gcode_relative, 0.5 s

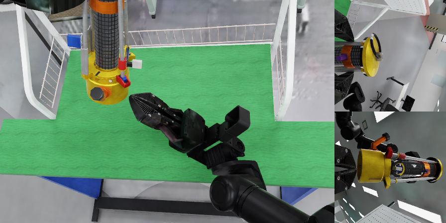R 422 -7 302, 22 72 66, 94 1 -33, 0. L 498 12 523, -2 -94 -34, -93 -11 35, 57. Camera 160 -200 874, 38 19 -91, 10 -98 -16

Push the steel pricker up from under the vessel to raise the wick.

T1 G91 G1 X-2.5 Y11.0 Z9.0 A7.0 B0.6 C-0.6 S0.0
T2 G91 G1 X0.1 Y0.1 Z0.6 A0.0 B0.0 C0.0 S16.5
